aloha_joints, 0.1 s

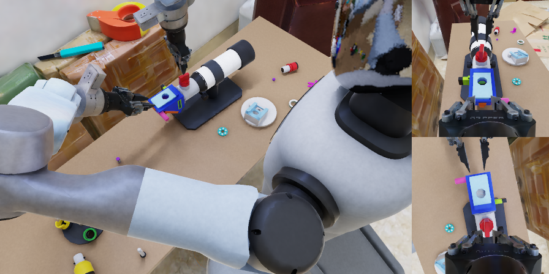R joints -107 -88 58 85 95 -40 -42, 498 -71 689, 0 -7 -100, 97 -26 1, 18. L joints 129 56 -65 -80 -79 -14 48, 510 55 641, -6 -73 -68, -100 9 -2, 30. Camera -15 357 1415, 36 -37 -86, -72 -70 0
[2.244, 0.979, -1.130, -1.398, -1.376, -0.251, 0.834, 0.29, -1.866, -1.540, 1.009, 1.483, 1.663, -0.704, -0.726, 0.18]

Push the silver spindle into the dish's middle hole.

[2.239, 0.977, -1.129, -1.408, -1.375, -0.248, 0.829, 0.23, -1.862, -1.550, 0.994, 1.479, 1.669, -0.695, -0.731, 0.18]
